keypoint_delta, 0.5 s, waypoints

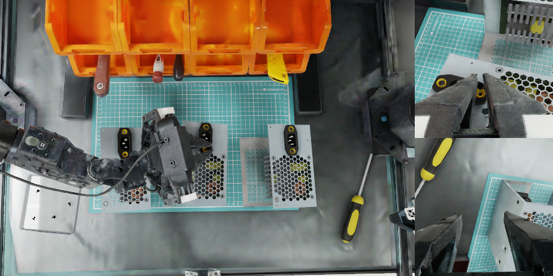R 321 574 -25, -34 93 -16, -89 -37 -26, 39. L 9 629 83, 76 59 25, 26 7 -96, 5. Camera 806, 2 99 16, 100 -2 0

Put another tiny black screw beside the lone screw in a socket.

R500500500503502500496499498 L498506503498502501501502492
